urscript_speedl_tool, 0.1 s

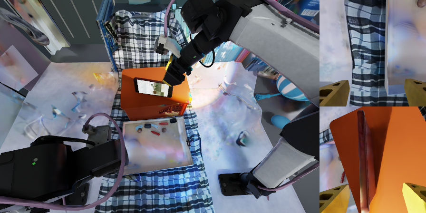R 36 336 306, -58 82 2, 21 13 97, 60. L -155 450 48, 2 96 27, 99 -4 10, 59. Camera 561, 3 88 47, 100 -3 0

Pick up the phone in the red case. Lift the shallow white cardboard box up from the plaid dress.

speedl(in_tool([0.001, 0.002, -0.023, 0.03, 0.02, -0.01]), a=5) # right
rq_move(94) # right
speedl(in_tool([0.020, -0.029, -0.013, -0.01, 0.02, -0.03]), a=5) # left
rq_move(92) # left
